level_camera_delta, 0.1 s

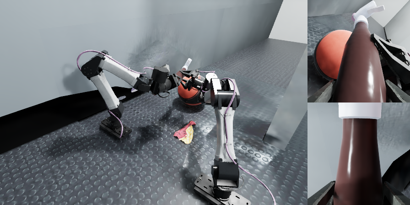R 157 411 940, -82 -23 52, -13 97 21, 50. L 123 417 885, 62 13 78, 67 -60 -43, 51. Camera 691, 0 54 84, 100 0 0

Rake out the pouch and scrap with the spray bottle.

R498499499500499500465 L502499503501500500460
